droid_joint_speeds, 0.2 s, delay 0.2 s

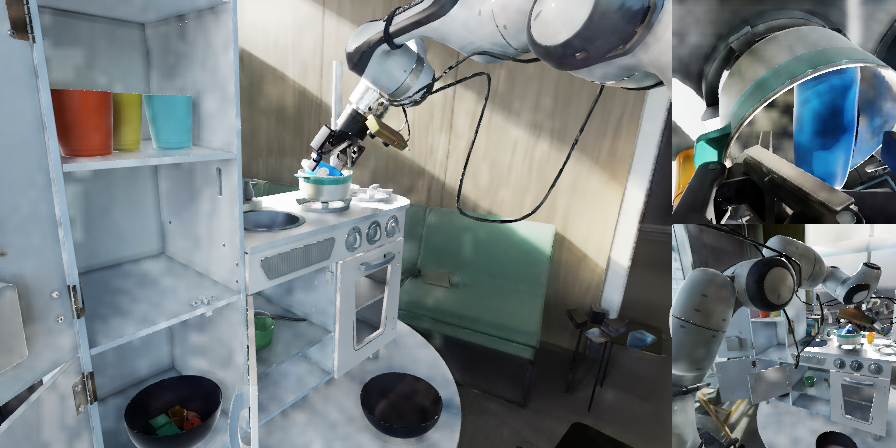R joints -25 29 12 -78 26 123 -33, 773 -128 532, 40 36 -85, -17 93 31, 80. Camera 46 472 672, 72 -64 -27, -66 -75 4

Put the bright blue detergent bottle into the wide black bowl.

[0.00, -0.01, 0.00, -0.01, 0.00, 0.00, -0.01, 0.09]
